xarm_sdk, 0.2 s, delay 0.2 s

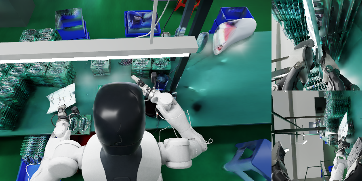R 447 -61 361, 68 73 -9, -6 -6 -100, 120. L 430 482 79, 92 24 -30, -29 -8 -96, 7. Camera -111 -48 1216, 50 -3 -87, -5 -100 0
right.set_servo_cartesian([447.2, -60.6, 360.6, -95.1, 0.1, -43.2])
right.set_gripper_position(845)
left.set_servo_cartesian([429.7, 482.3, 79.2, -107.2, -0.2, -75.2])
left.set_gripper_position(53)

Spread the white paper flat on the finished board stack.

right.set_servo_cartesian([447.3, -60.7, 360.5, -95.1, 0.0, -43.2])
right.set_gripper_position(850)
left.set_servo_cartesian([429.0, 483.3, 79.8, -107.2, -0.2, -75.1])
left.set_gripper_position(0)
